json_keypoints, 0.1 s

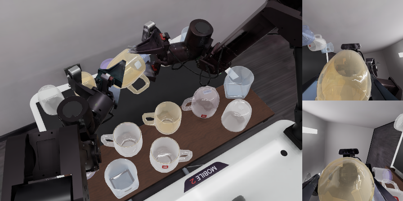R 346 44 265, 17 98 10, 14 8 -99, 87. L 333 88 262, 59 -81 2, -20 -12 97, 77. Camera -78 235 785, 48 -28 -83, -50 -87 0
{"right": {"points": [326.0, -73.3, 253.2, 338.9, 40.2, 318.1, 353.6, 48.6, 212.4]}, "left": {"points": [262.4, 185.4, 260.1, 323.2, 82.3, 309.4, 342.1, 94.0, 214.8]}}

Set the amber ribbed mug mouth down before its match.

{"right": {"points": [335.6, -100.3, 251.6, 348.3, 14.7, 314.1, 364.2, 20.3, 207.6]}, "left": {"points": [260.9, 209.8, 264.4, 322.9, 106.1, 288.5, 334.2, 115.4, 234.3]}}
